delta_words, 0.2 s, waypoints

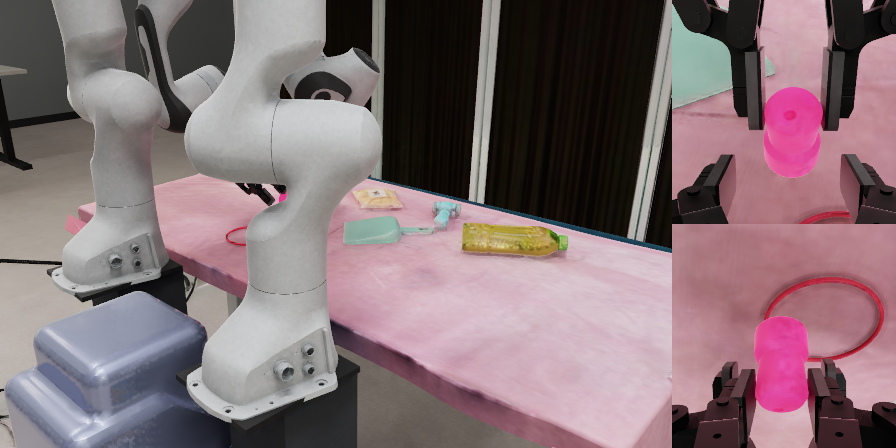R -108 392 1310, -51 82 26, -48 -1 -88, 27. L -138 423 1328, 68 64 -36, -46 -1 -89, 55. Camera 517, 0 35 94, 100 1 0

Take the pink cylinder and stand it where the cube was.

R right 42 up 4 near 30 ccw 1 close 27 L open 1
